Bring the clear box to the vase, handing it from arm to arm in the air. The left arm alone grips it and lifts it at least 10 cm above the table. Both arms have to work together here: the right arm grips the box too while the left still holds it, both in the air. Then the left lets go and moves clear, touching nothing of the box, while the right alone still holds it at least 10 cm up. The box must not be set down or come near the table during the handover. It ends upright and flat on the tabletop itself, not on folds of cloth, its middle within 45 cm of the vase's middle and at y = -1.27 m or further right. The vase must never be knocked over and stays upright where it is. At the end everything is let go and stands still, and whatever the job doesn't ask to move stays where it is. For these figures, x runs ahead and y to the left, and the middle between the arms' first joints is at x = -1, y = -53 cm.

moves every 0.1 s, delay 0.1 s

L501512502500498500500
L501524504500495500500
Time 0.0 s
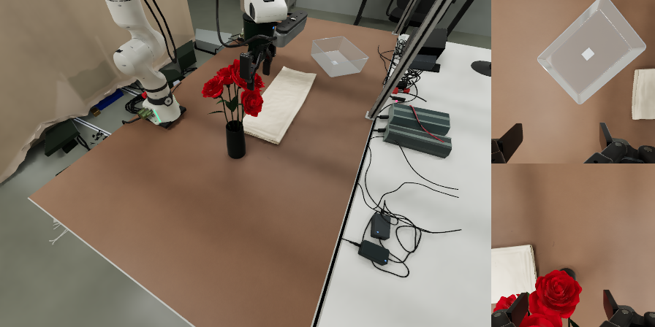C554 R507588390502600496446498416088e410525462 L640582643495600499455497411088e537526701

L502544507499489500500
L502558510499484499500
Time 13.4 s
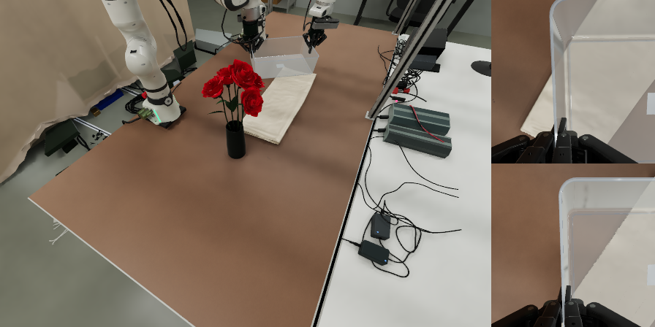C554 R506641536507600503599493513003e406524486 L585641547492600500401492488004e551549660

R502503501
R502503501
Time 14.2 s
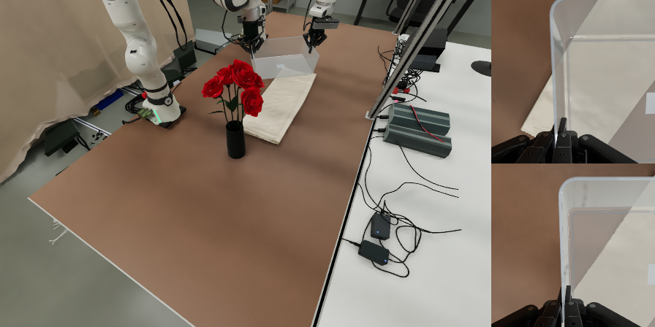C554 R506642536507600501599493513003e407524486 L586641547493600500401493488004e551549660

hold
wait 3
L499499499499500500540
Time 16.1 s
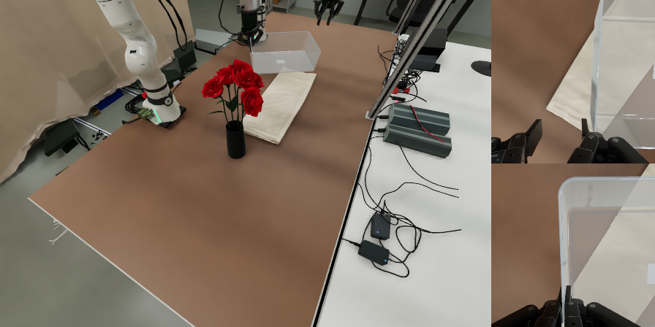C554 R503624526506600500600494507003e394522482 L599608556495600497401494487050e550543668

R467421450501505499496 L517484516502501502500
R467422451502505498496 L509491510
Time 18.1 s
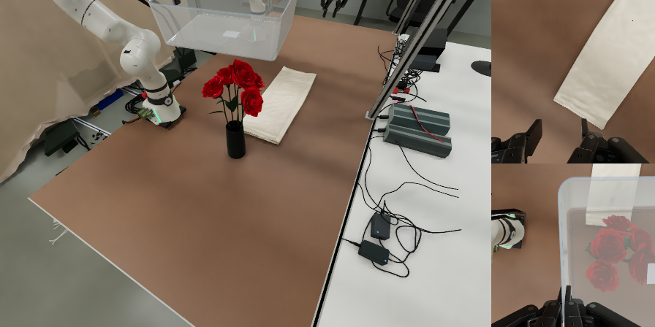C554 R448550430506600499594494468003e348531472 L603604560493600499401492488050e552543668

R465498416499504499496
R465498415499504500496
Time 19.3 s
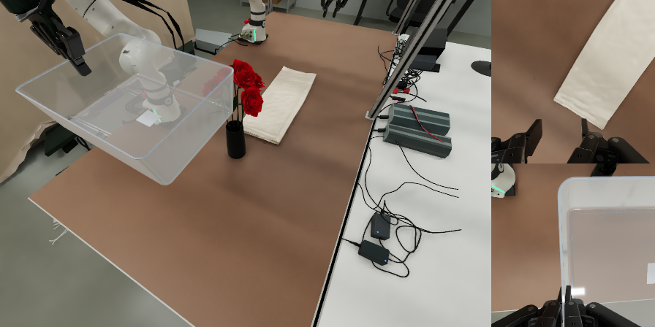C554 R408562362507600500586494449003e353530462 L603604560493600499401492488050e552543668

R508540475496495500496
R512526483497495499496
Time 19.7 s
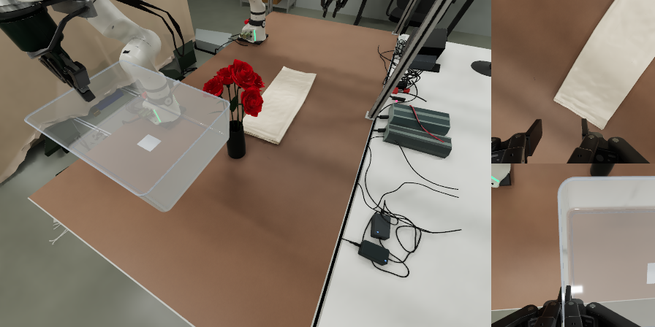C554 R406573357505600500586495449003e352530461 L603604560493600499401492488050e552543668

R514502490496495498496
R514502490496495498496
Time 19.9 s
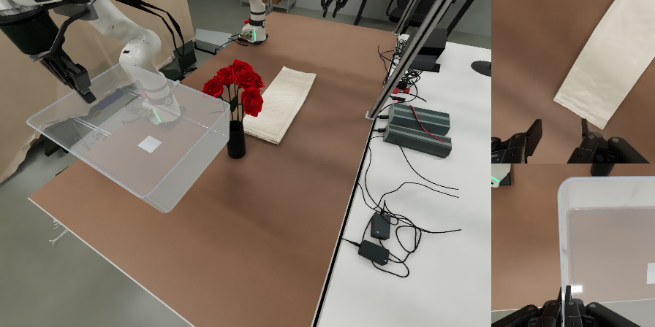C554 R406574356505600500586495449003e352531461 L603604560493600499401492488050e552543668

R513502491496495499496
R511502493497496499496
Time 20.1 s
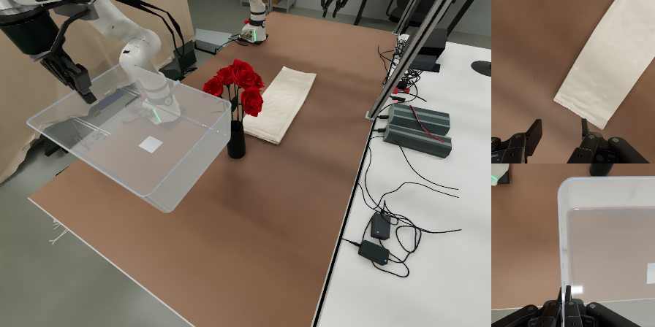C554 R407574355506600498587494451003e352531461 L603604560493600499401492488050e552543668

R508502495498497499496
R504501497
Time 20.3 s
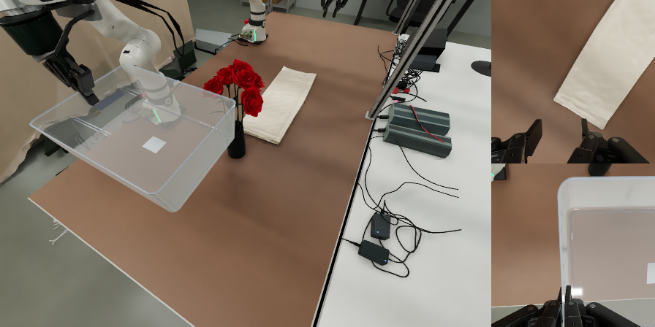C554 R409574355506600497588493452003e352531461 L603604560493600499401492488050e552543668

hold
hold
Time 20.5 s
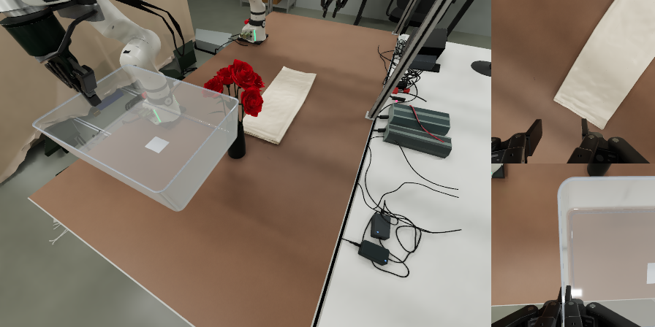C554 R410574354507600496588492454003e352531461 L603604560493600499401492488050e552543668

R497511498
R497523496
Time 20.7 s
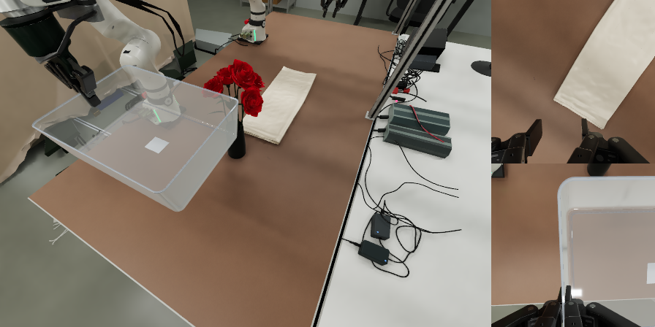C554 R409575354507600496588492454003e352531461 L603604560493600499401493488050e552543668

R496542495
R496557495
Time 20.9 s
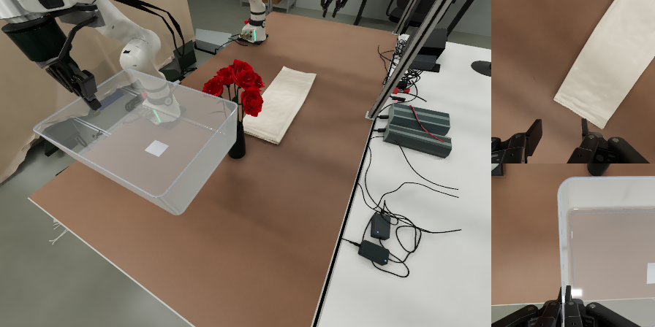C554 R409579352506600496588492453003e352531461 L603604560493600499401493488050e552543668

R497572498
R498581501
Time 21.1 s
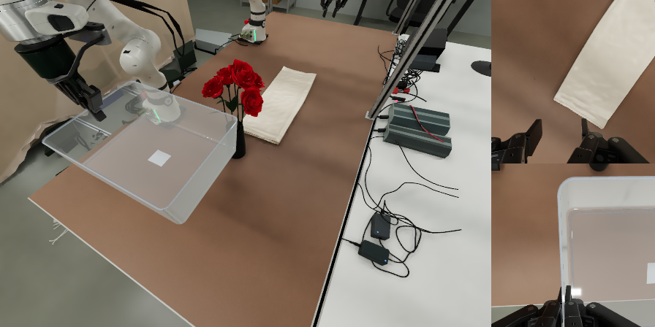C554 R408586351506600496588493454003e351531460 L603604560493600499401493488050e552543668

R499586504
R500587506
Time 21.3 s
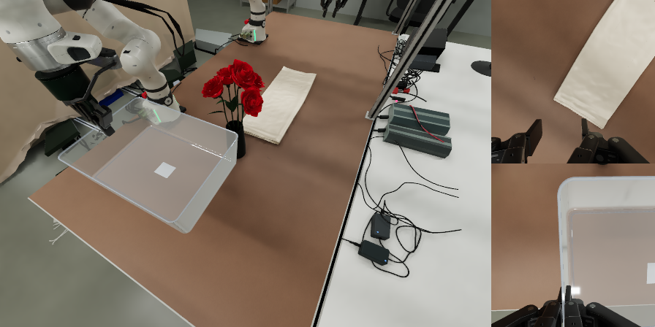C554 R408602350506600496589493455003e349532460 L603604560493600499401493488050e552543668

R500587507
R501586507
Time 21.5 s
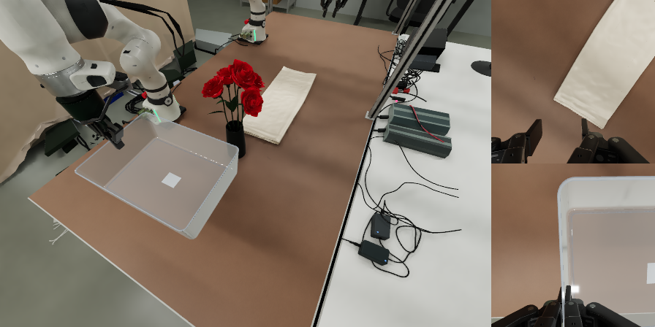C554 R408612350506600496589493455003e349533459 L603604560493600499401493488050e552543668

R502586506501503499496
R502586505501503500496
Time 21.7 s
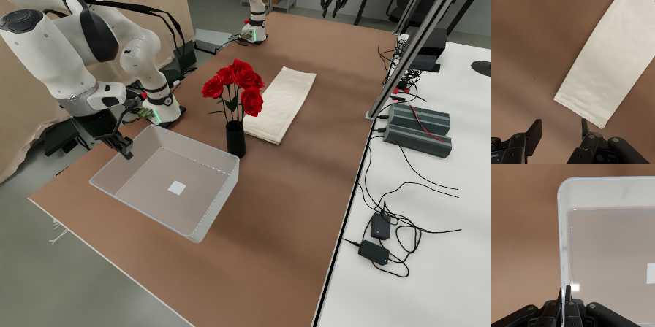C554 R408628351507600496589492456003e348534457 L603604560493600499401493488050e552543668

R501585504501504501496
R500585502500504501496
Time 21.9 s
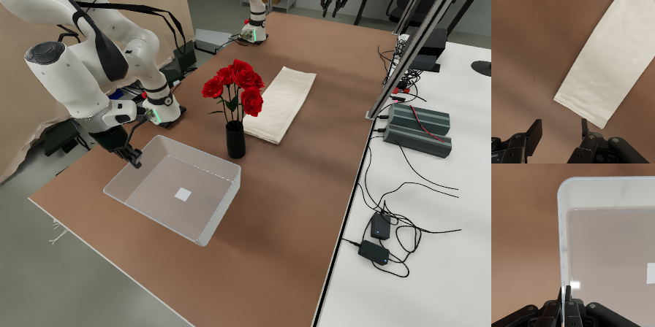C554 R408638351508600497589491456003e348535454 L603604560493600499401493488050e552543668

R498577501500504502496
R497569500500504502496
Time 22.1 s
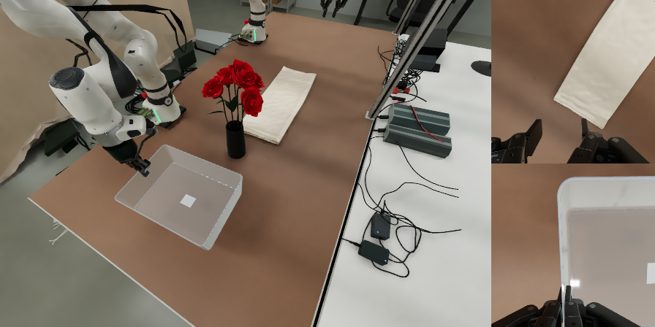C554 R409652352508600497589491456003e350536449 L603604560493600499401493488050e552543668

R496555500500504501496
R496545498499504501496
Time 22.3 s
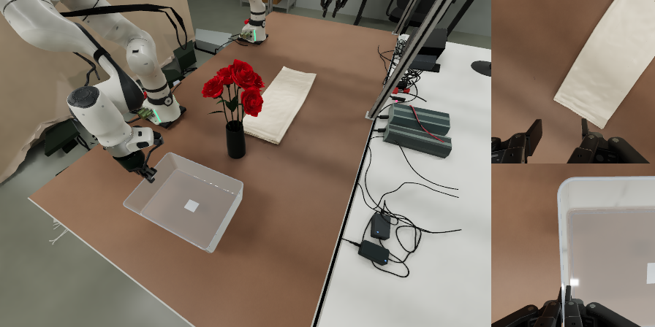C554 R409662352507600498589492456003e352537443 L603604560493600499401493488050e552543668

R497535498499504500496
R498530498500504500496
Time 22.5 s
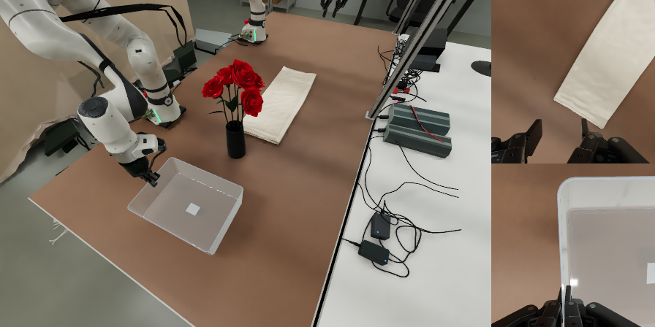C554 R408669352506600497589493456003e353538440 L603604560493600499401493488050e552543668

R499524498500504499496
R500520497500504499496
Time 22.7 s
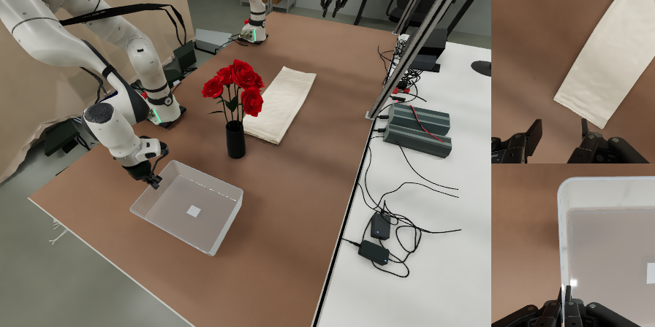C554 R408675353506600497590494456003e353540436 L603604560493600499401493488050e552543668

R499515495500504498496
R499512494499504499496
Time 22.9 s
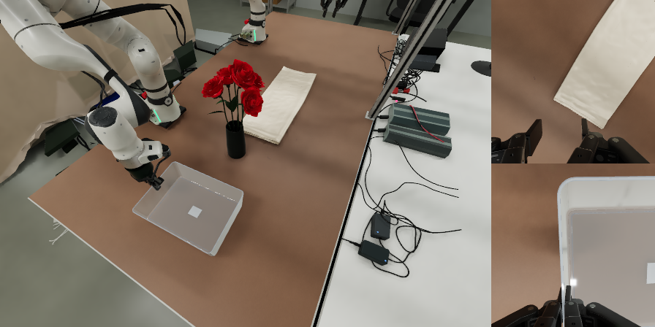C554 R409678353506600497589493456003e353541435 L603604560493600499401493488050e552543668

R497508495500504499496
R497506496500504499496
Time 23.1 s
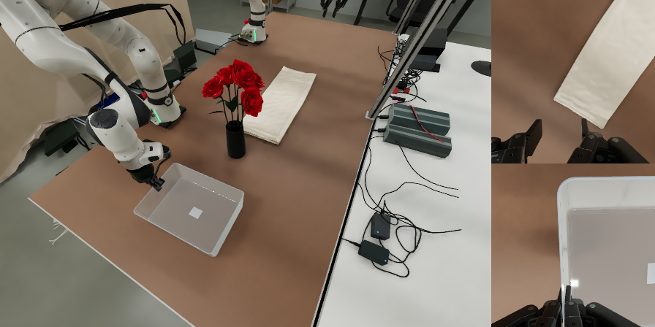C554 R409678353506600497589493456003e353542434 L603604560493600499401493488050e552543668

R496506497501504499496
R496506498501504499496
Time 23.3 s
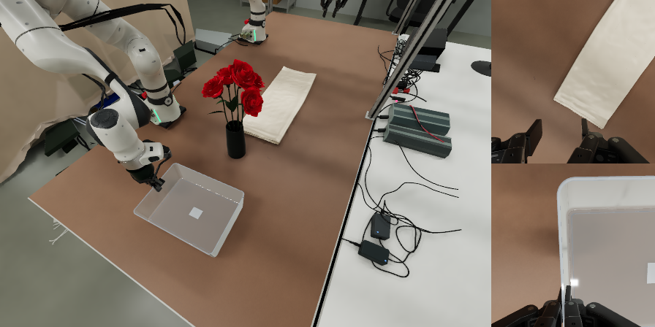C554 R409678352506600496589493456003e353542434 L603604560493600499401493488050e552543668

R496506498501504499496
R496506498501504499496
R496506498501504499496
R496506498501504499496
R496503498501504499540
R496500498501504499540
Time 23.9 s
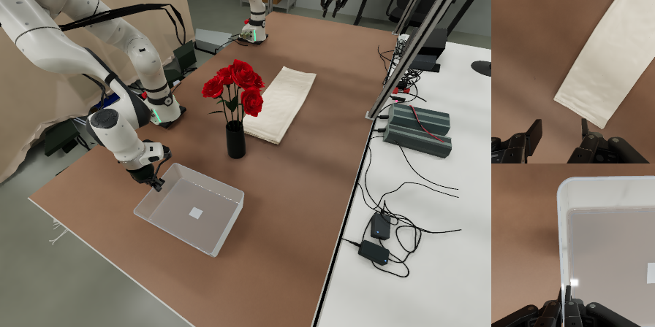C554 R409678352506600496589493456004e353542434 L603604560493600499401493488050e552543668

R496499498501504499540
R496499498501504500535
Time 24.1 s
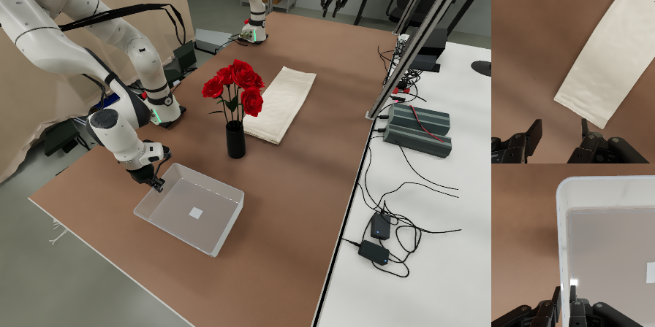C554 R409678352507600496589492456024e353542434 L603604560493600499401493488050e552543668

R495489499501503500526
R495478500501503500517
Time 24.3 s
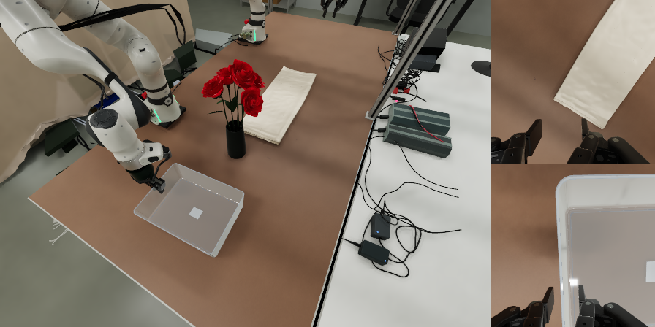C554 R409678352507600496589492456042e353542434 L603604560493600499401493488050e552543668

R492462502501504500507
R487451505502503501500
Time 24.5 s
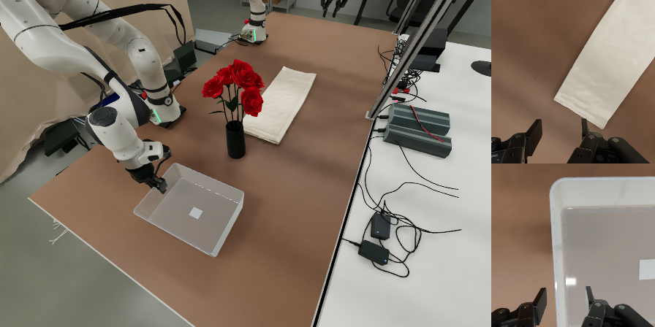C554 R411675351508600495589490456050e352541435 L603604560493600499401493488050e552543668

R482443508503503502500
R479441510503502503500
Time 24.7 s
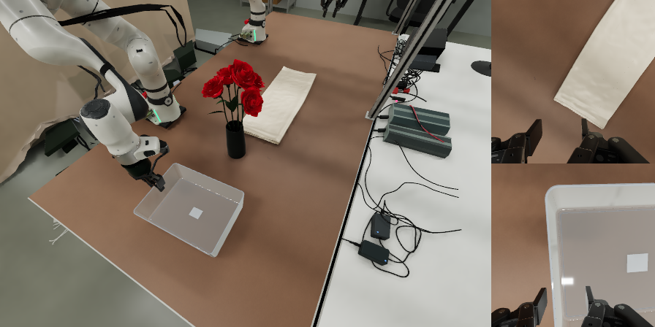C554 R411665349510599494588488455049e351539441 L603604560493600499401493488050e552543668

R480447512503502503500
R481454512504501504500
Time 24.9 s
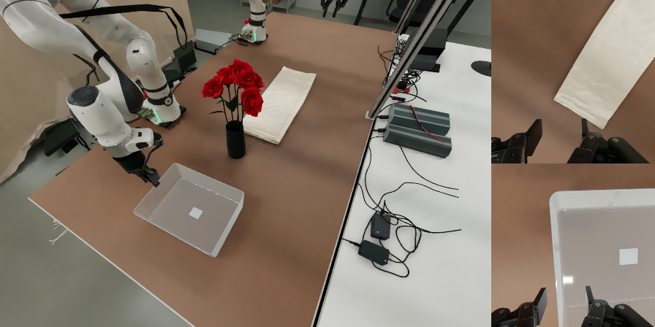C554 R410655349510599493588488454049e350536446 L603604560493600499401493488050e552543668

R483467512504501503500
R485475511504501503500
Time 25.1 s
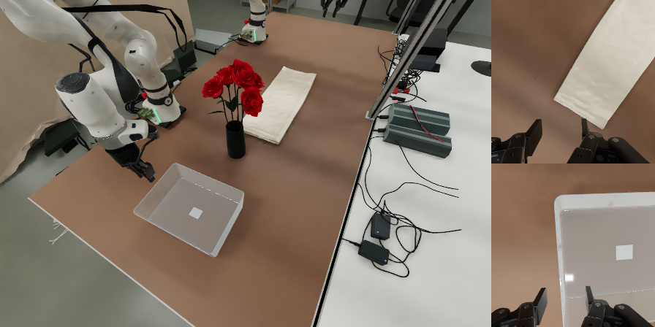C554 R409650350509599493588489454049e350535450 L603604560493600499401493488050e552543668

R487486511504501502500
R488493511505502502500
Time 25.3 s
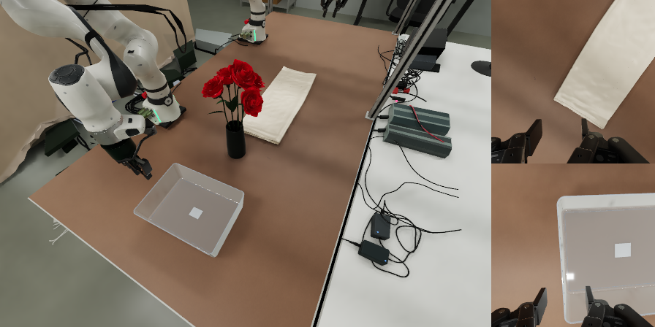C554 R408646350508599492589489455049e350534452 L603604560493600499401493488050e552543668

R489498511505502501500
R490500510505502501500
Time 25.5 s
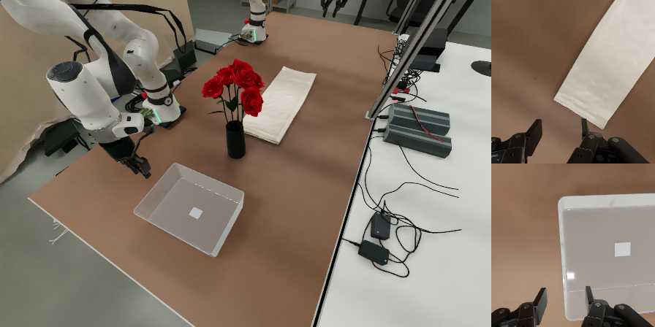C554 R408646350508599493588490454049e350534452 L603604560493600499401493488050e552543668

R490500510505501501500
R490500510505501501500
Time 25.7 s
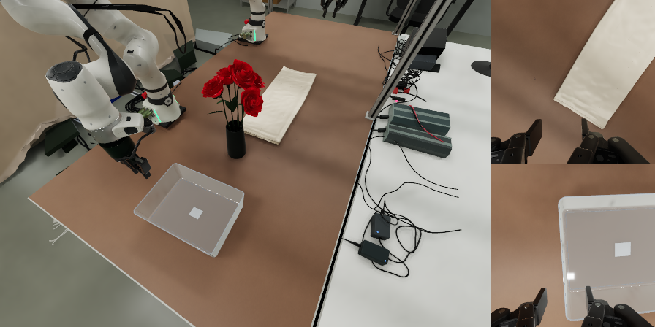C554 R408646350508599493588490454049e350534453 L603604560493600499401493488050e552543668

R492499508504501501500
R495499505
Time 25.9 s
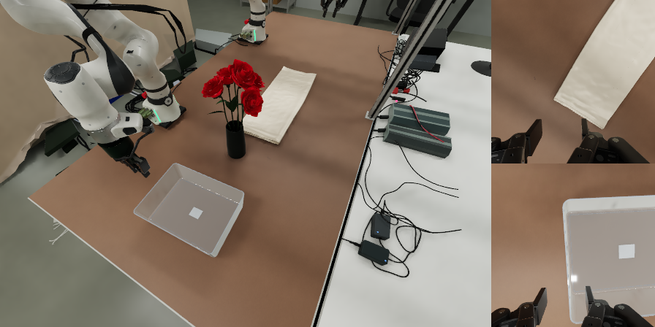C554 R406646351507600495588491454049e350534453 L603604560493600499401493488050e552543668

R498499503
hold
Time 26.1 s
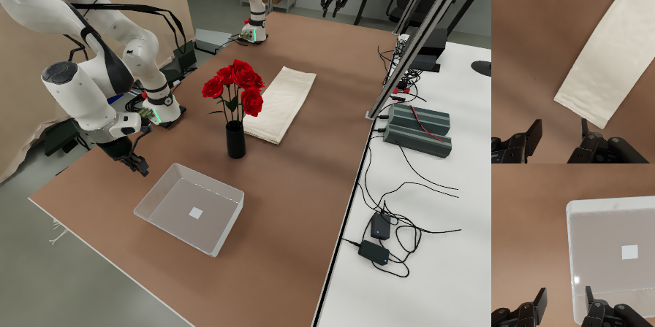C554 R405646352507600497588492453049e349534453 L603604560493600499401493488050e552543668

hold
hold
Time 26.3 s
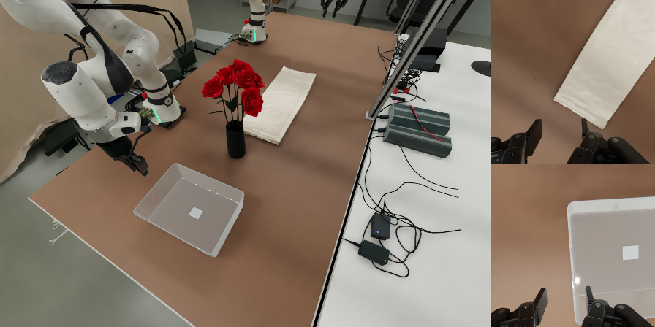C554 R405645352507600497588493453049e349534453 L603604560493600499401493488050e552543668

hold
hold
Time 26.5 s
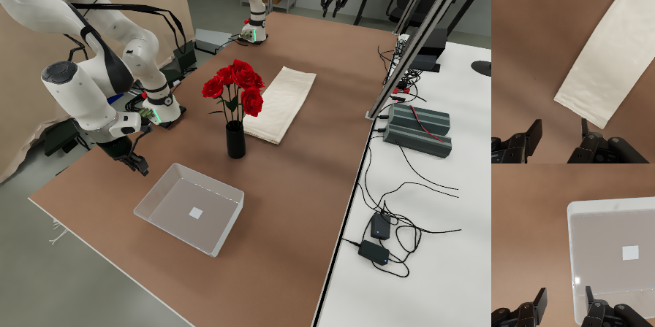C554 R405645352507600497588493453049e349534453 L603604560493600499401493488050e552543668

hold
hold
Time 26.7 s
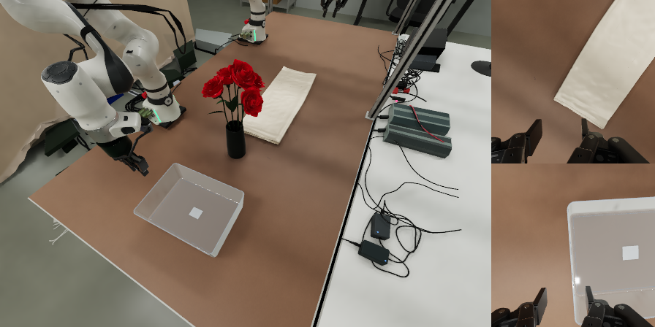C554 R405645352507600497588493453049e349534453 L603604560493600499401493488050e552543668

hold
hold
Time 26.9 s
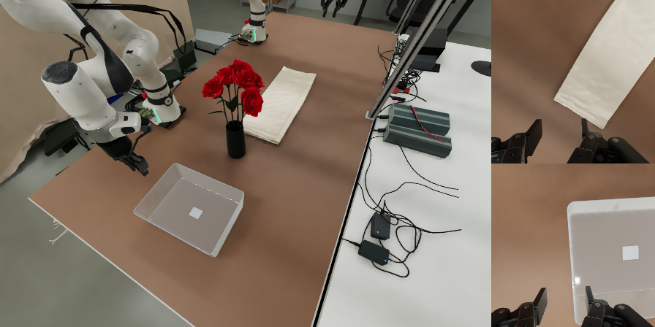C554 R405645352507600497588493453049e349534453 L603604560493600499401493488050e552543668

hold
hold
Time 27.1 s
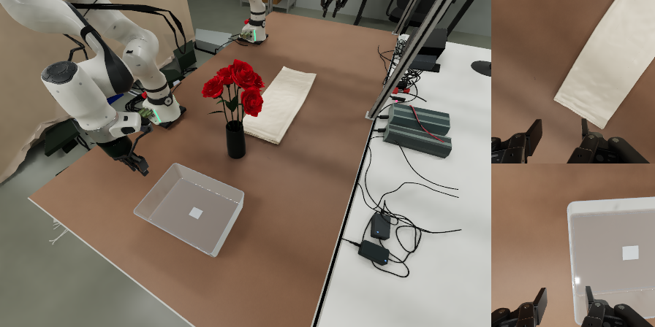C554 R405645352507600497588493453049e349534453 L603604560493600499401493488050e552543668

hold
hold
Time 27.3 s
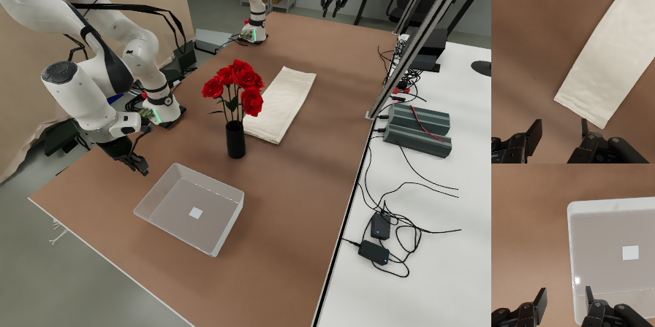C554 R405645352507600497588493453049e349534453 L603604560493600499401493488050e552543668

hold
hold
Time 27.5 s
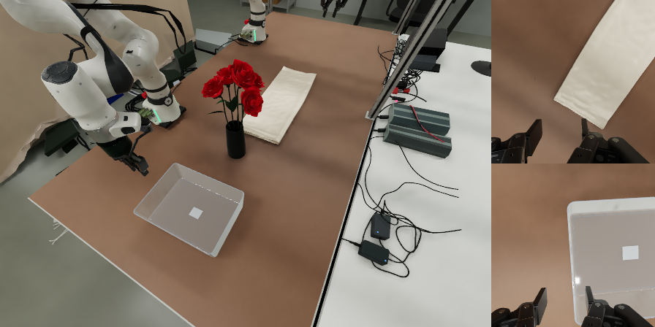C554 R405645352507600497588493453049e349534453 L603604560493600499401493488050e552543668

done
